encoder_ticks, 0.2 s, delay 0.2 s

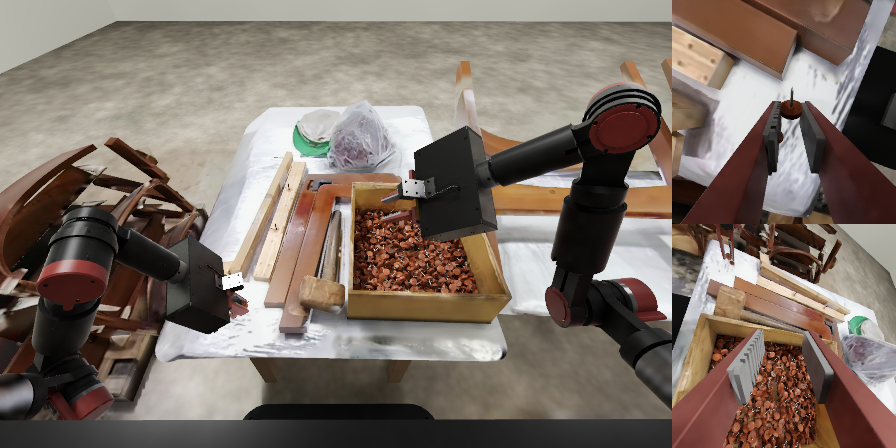R joints 157 -87 -99 -97 56 117 -48, 464 -91 232, 33 64 -69, 90 -1 43, 30. L joints -114 -83 135 -136 -36 121 -2, 377 192 53, 13 -35 -93, -94 -35 0, 14. Torso joints 366. Base. Head 0 47. Camera 104 -1 580, 68 1 -73, 0 -100 -1
3832,1053,917,949,2685,3376,1505,30,755,1102,3583,502,1641,3424,2029,14,366,0,0,2048,2048,2582

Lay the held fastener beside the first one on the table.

3832,1053,917,949,2685,3376,1505,30,777,1111,3590,504,1663,3400,2047,0,366,0,0,2048,2048,2581
